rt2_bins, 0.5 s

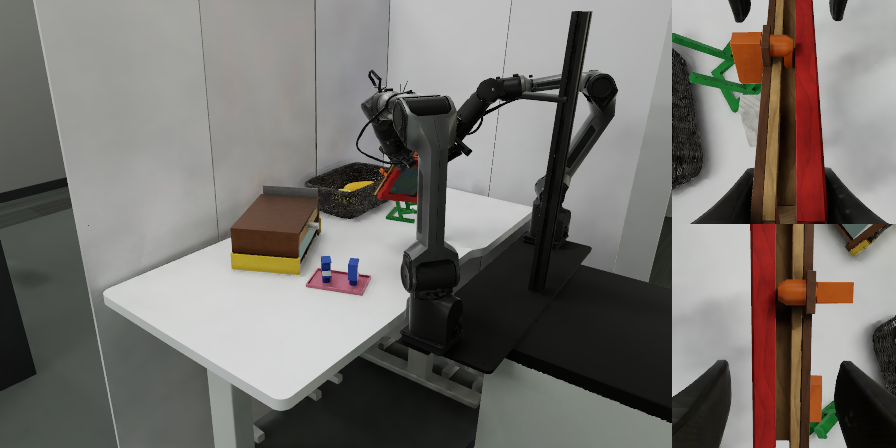R 255 -127 238, 43 44 -79, 90 -26 34, 50. L 281 -21 244, 12 -65 -75, -89 26 -37, 26. Camera -441 1112 636, 59 -71 -38, -77 -64 1

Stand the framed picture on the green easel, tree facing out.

0 132 133 120 128 128 128 127 128 128 128 128 128 128 255
